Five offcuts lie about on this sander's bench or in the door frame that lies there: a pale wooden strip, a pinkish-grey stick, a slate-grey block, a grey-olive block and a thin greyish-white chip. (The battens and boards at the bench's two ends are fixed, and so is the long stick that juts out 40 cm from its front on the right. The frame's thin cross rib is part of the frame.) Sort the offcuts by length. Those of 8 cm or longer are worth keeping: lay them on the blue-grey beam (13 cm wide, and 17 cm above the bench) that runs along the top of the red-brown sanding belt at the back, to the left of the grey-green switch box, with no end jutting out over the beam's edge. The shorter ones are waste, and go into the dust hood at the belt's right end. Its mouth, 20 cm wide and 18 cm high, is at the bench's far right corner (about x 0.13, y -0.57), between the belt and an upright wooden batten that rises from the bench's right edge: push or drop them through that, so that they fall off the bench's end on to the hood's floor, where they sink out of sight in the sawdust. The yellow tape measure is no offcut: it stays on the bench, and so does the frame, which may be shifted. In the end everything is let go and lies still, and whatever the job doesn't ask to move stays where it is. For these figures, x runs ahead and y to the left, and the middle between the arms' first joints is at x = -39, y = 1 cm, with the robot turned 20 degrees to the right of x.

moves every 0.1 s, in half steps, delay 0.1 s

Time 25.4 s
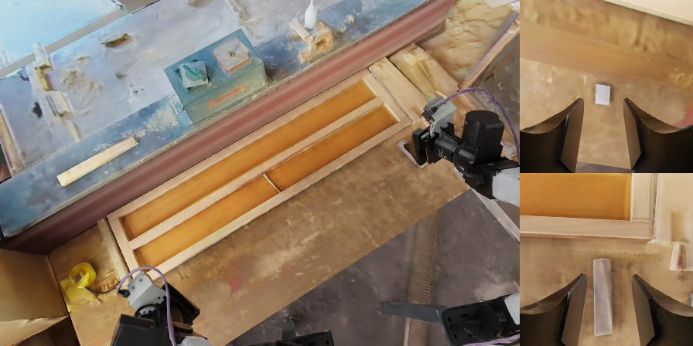C571 R584716343457557570584498554047 L435718241465584541573496569042

R500502466490496503500 L500486500499510508500
R502500467491496501500 L499486502502508507500
R501500468491496501500 L499486502502506507500
R501500468491496501500 L500486504502506507500
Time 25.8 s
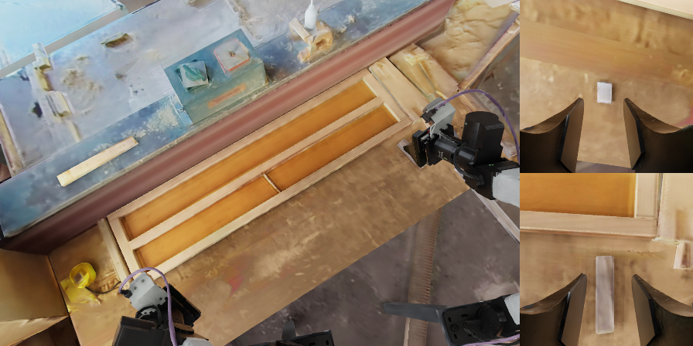C571 R584716342456558569583498555047 L435718241465584541574498567042

R502502473491498501500 L501488503502506505500
R501504481493498502500 L501490503500506504500
R501508487 L501496503
R500506494
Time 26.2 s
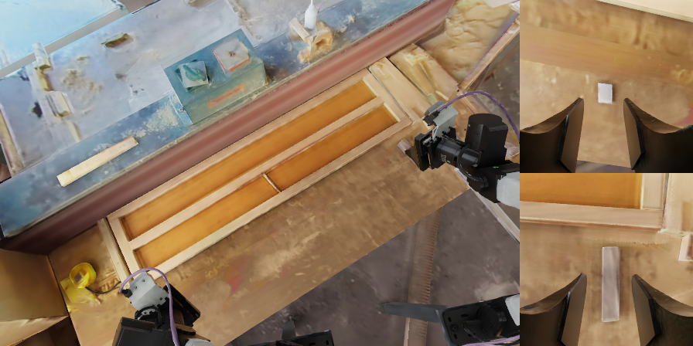C571 R585716338455560566583501556047 L435716241464583543576499565042

hold
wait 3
R500512504 L504516500
R502522507 L506528500501498498500
R503530510 L507536498
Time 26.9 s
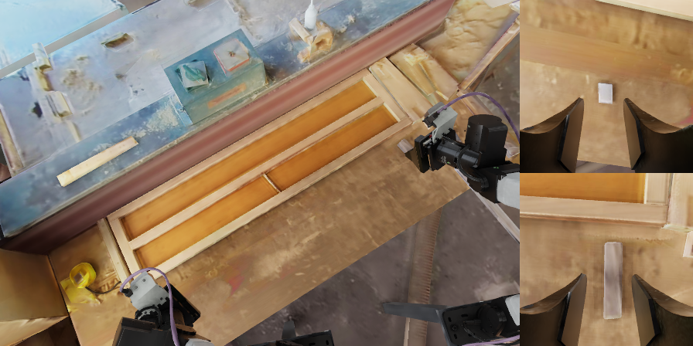C571 R585717337454561565583502556047 L435717241464583543576499565042

R501526513 L500528500
R499530513 L493524502
R498532512 L490524503
R498534510 L495530502
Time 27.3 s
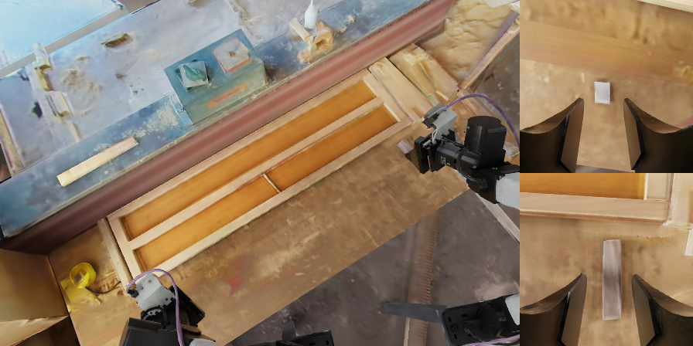C571 R585719337455561565583502556047 L436720241464583543576500565042

R498534510 L495530502
R498532510 L495530502
R499530513 L495528502
R499526513 L496524500
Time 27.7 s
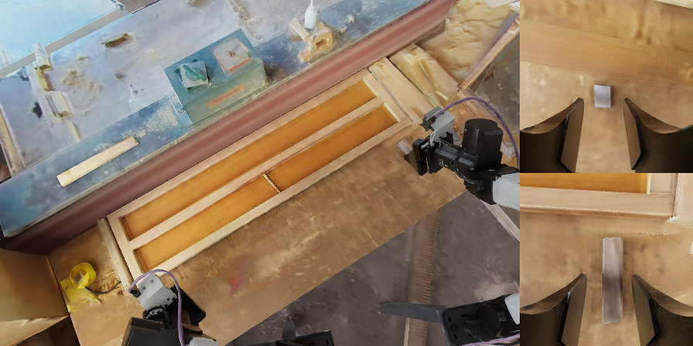C571 R585722337455561565583502556047 L437724241464583543576499565042

R498522512 L496518500
R498520510 L495514502
R498518510 L497512501
R499520508 L499514502
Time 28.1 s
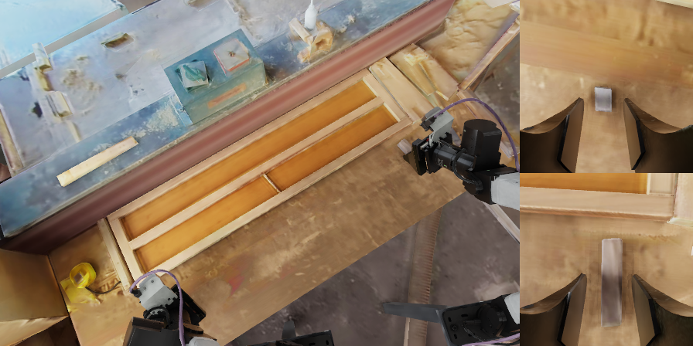C571 R585722338454560565583502556047 L436724241463582543576500565042

R499520508 L500512500
R500516506 L500506500
R499506504
R499500504
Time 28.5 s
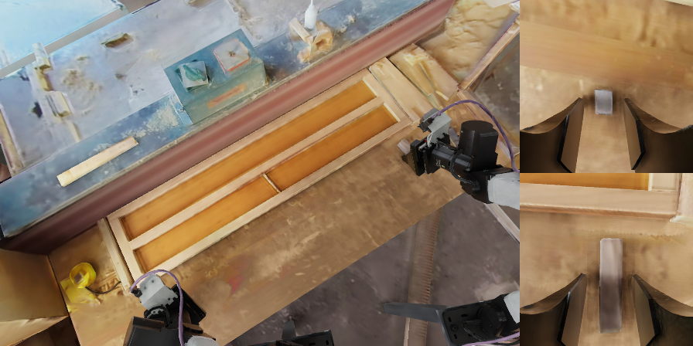C571 R585725338454561565583502556047 L436726241464583543576500565042

hold
hold
hold
hold
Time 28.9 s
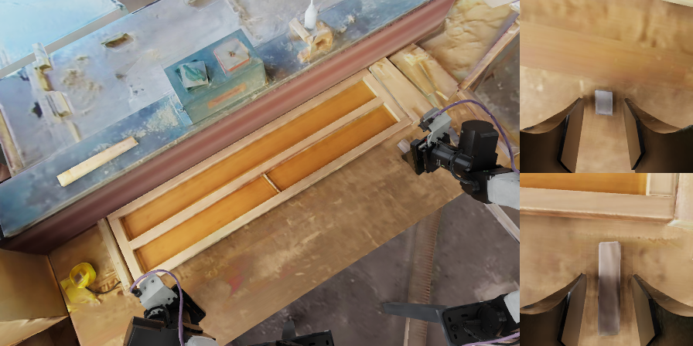C571 R585724339454560566583501556047 L436726241464583543576500565042

hold
R501502498498500499460 L500504500500498500460
R501502498498500499460 L500506500500500500460
R501502498498500499471 L503506499498500499476
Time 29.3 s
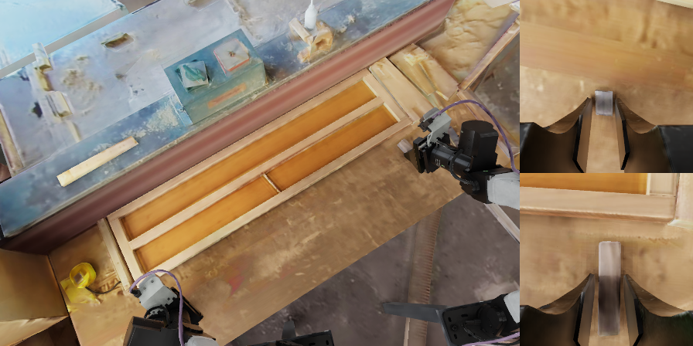C571 R585724339454560566583501556020 L435726241463582543575499566017

R501502498498500499480 L503506499498500499484
R501500498498500499480 L504506500499500497484
R501502498498500499480 L504506500499500497484
R501496498 L504498500
R501490498 L505490498
R501468498 L505468498
R501446498 L505446498
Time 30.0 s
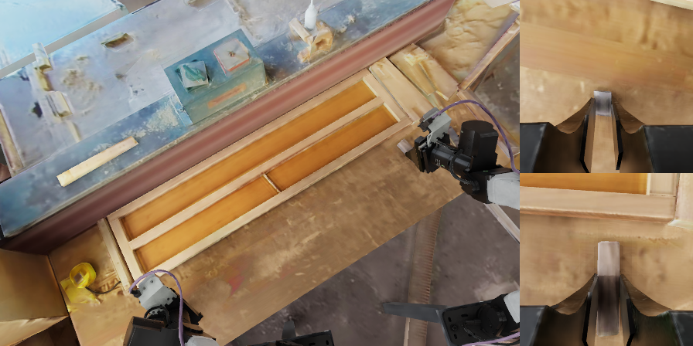C571 R585724339454560566583501556020 L435726241463582543575499566017

R501420498 L503420499
R499394502 L496398500
R498404510506502500490 L498420499
R498428510508502501490 L507452498
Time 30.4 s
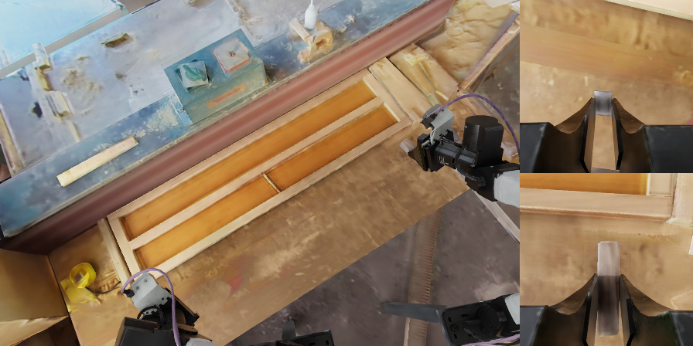C571 R585718338455562564583502556020 L435717241463582543575500566017

R500458504 L514478497
R501470503 L510482497
R500468506 L503478499
R499466508 L500476500
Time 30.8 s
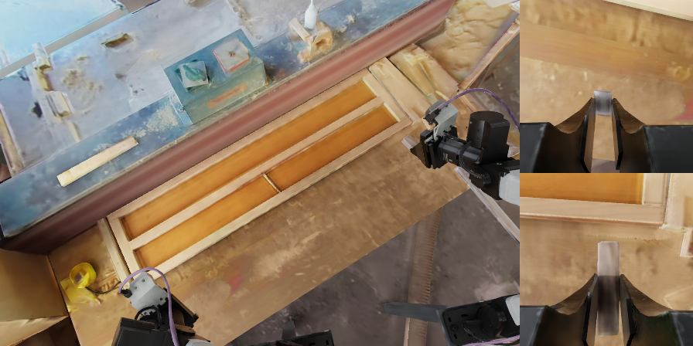C571 R585715338455562564583502556020 L436715241465584542575498566017

R498464510506500500490 L496476500
R499466513508502501490 L494480500
R500476511 L496490500
R500492504
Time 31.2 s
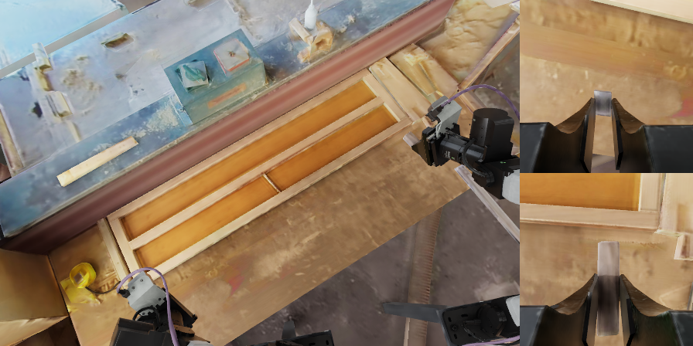C571 R585711339454560565582501557020 L436712241464583543575499566017

hold
R502504501
hold
hold
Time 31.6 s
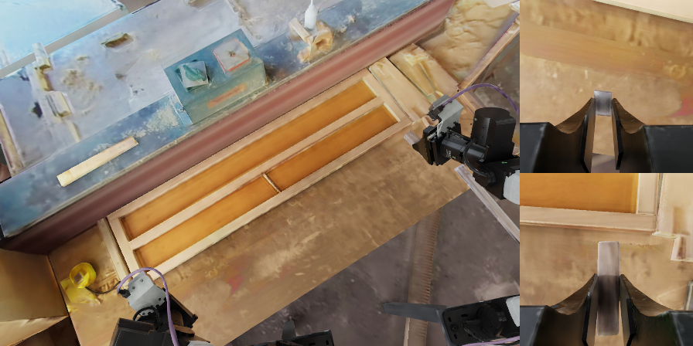C571 R585711339455560566583500556020 L436712241464583543575498566017

hold
hold
R488502493500502500490 L523500517499502502490
R476504484500506500490 L547500533499506502490
R476504484499506502490 L550504532
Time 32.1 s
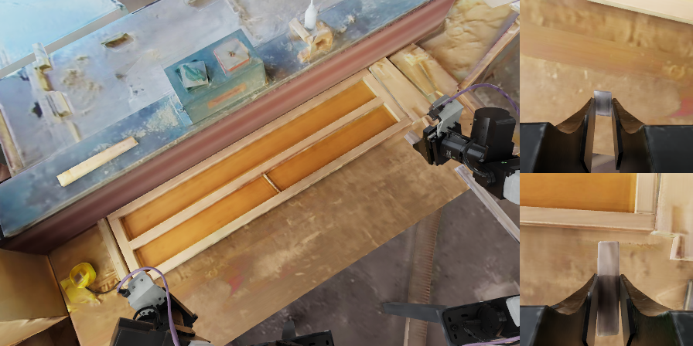C571 R584711339456561566583500555020 L437710244463582544577500564017

R474504479499508502490 L564516529497502497490
R478504479502510501490 L571524527497498492490
R475504476502512501490 L584526532495498492490
R480502480502510501490 L563522520494496493490
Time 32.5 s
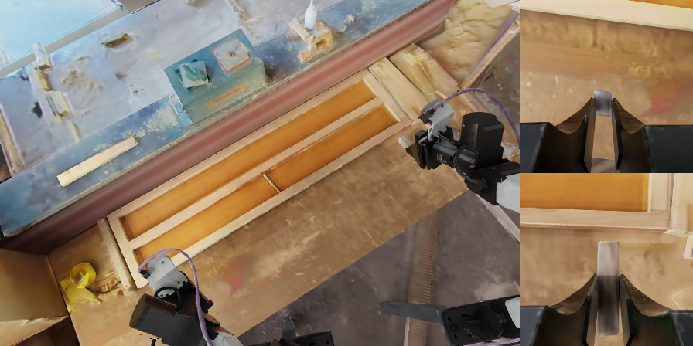C571 R579712335458561567585501553020 L448709252465581548581500558017

R477500481504512501490 L562524517494494493490
R475502480504514501490 L566528518492494493490
R466504472504514501490 L578528525492496493490
R475504480503512503490 L558524516494492493490
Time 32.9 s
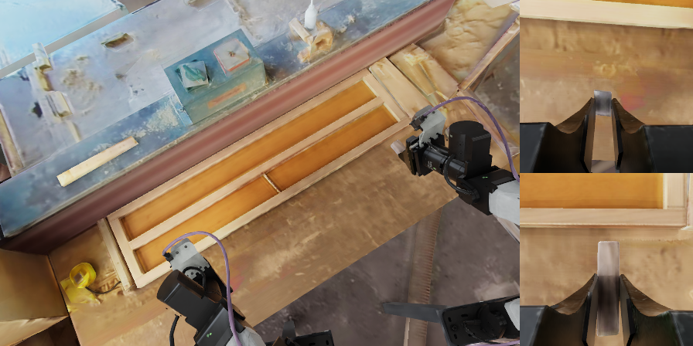C571 R574712332460562568586500550020 L459710259469581550585499553017

R477502481503516503490 L553524512493490495490
R475500480504518501490 L558526516493490497490
R471502476504518501490 L572526525493494497490
R475502480504514501490 L551524513493490497490
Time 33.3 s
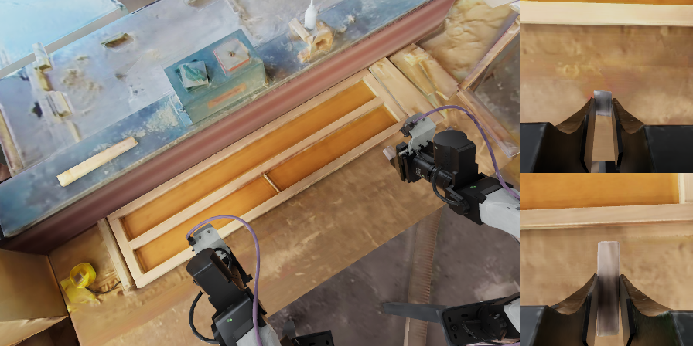C571 R569712329463562570589500546020 L468710265472581551587498550017

R481504482504516501490 L543524510494488500490
R482504480504518501490 L547524516494488500490
R475506476504518501490 L562524528491494501490
R480504480504514501490 L542524520493490502490
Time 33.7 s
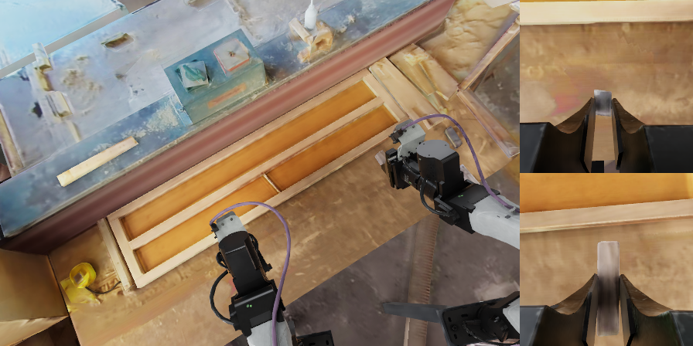C571 R563713325467562571591500542021 L481711271476582551589498546017

R484506481504516501490 L535516526495488502490
R484508481504518501490 L537504538500488504490
R477510476504520501490 L551500551502492505490
R482512480502516501490 L538500542504492506490
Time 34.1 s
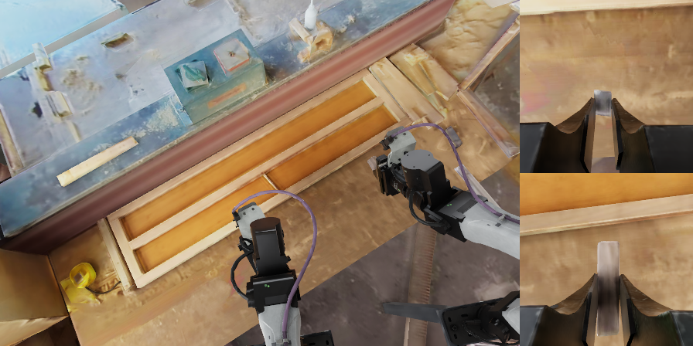C571 R557712321470561574593500538021 L491713275478585548590499543017

R494522487502516501490 L534502545504490506490
R501532492500516500490 L538502551506492507490
R499542491501516498490 L552502560506494507490
R500546489499512497490 L537500550507494505490
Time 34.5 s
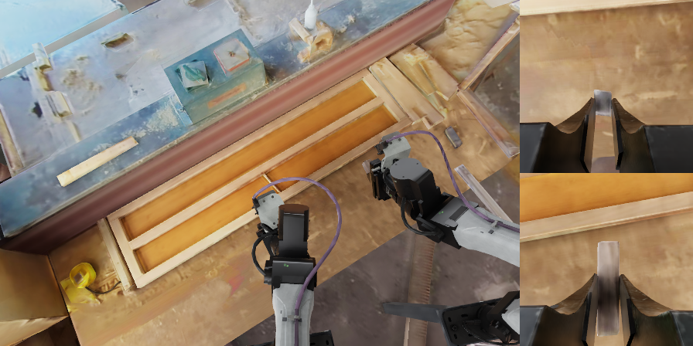C571 R555712320473559576595501532021 L500714281479585548591500541017

R502554488497510497490 L526512544509492505490
R507552492497510497490 L519524539509492505490
R505550493497510497490 L522532538506494507490
R505548491498508495490 L521528536507496505490
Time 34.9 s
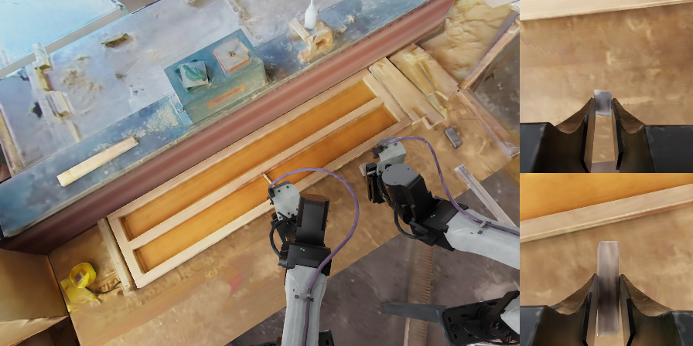C571 R553716319476559577596501530021 L506717285479585548592500540017

R507546492500508496490 L508524531509494505490
R509544493500506496490 L498522527509494505490
R511542493497506497490 L492524521509494505490
R511540493497506497490 L491528514506494507490
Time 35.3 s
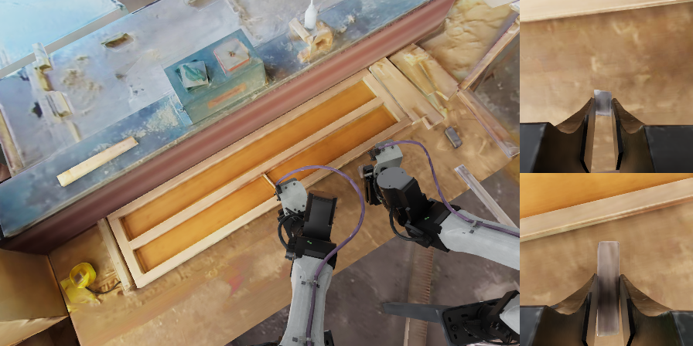C571 R553718319477559577596501528021 L508719288480585549592499540017

R511540493497506497490 L491530507504496506490
R512540492498504495490 L487538499502496507490
R512544490498504495490 L488542493500496506490
R512540490498504495490 L488536493500496506490
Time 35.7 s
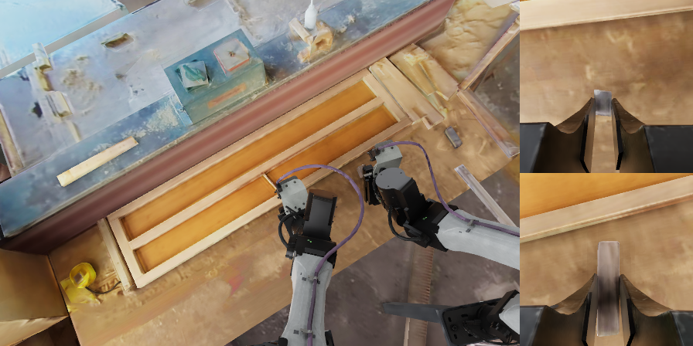C571 R553720319477559578596501527021 L509721290480583551592497540017

R512536492498504495490 L489530496500496506490
R512532492498504495490 L489524496500496506490
R512532492498502495490 L488524493497496507490
R512532492498502495490 L488524491497496507490
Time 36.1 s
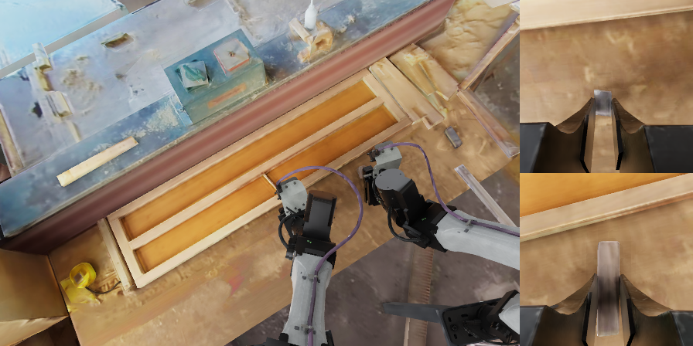C571 R553720319478558578596501527021 L509722290480583552592497540017

R512534490496502494490 L486524491497496507490
R510528491496502494490 L488518491498496506490
R506514496 L493510497
L497502503
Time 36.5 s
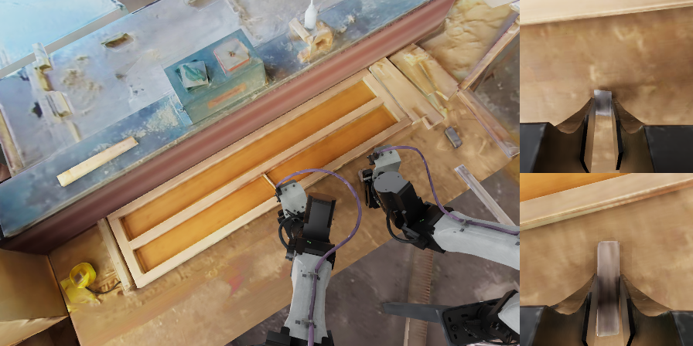C571 R554724318480561577597499526021 L507725289478583550591500541017

hold
hold
hold
hold
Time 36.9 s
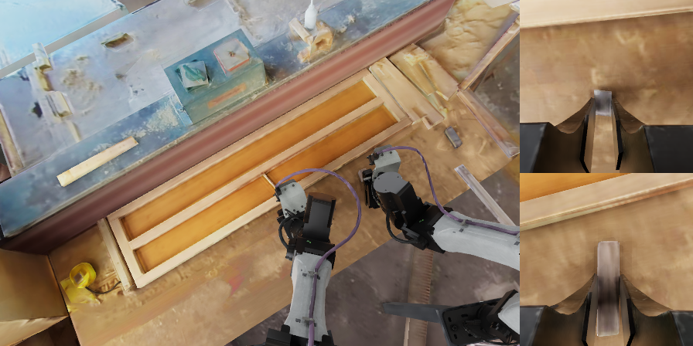C571 R554724318480560577597500526021 L507725290477583551591500541017

hold
R501500498500500500526 L501500498500500500526
R501500498500500500526 L501498498500500500526
R501498498500500500523 L499498497500500500522
R500496500 L499496497
R500470500 L499474497
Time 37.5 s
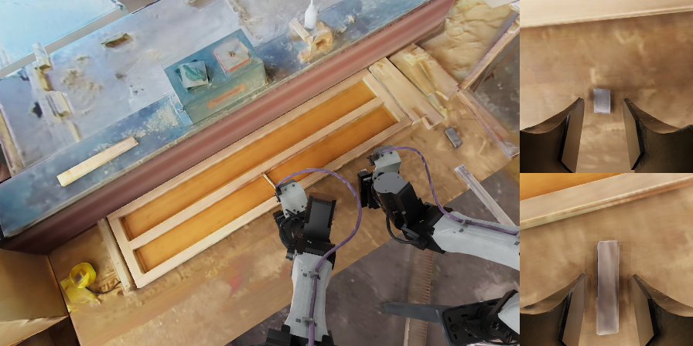C571 R554724318480560577597499526046 L507725290477583551591500541041

R500442500498500499500 L499454497502502501500
R529420515493498497500 L518430509507504503500
R553398535490496498500 L538410525513506505500
R570416546488494498500 L553420535518506504500
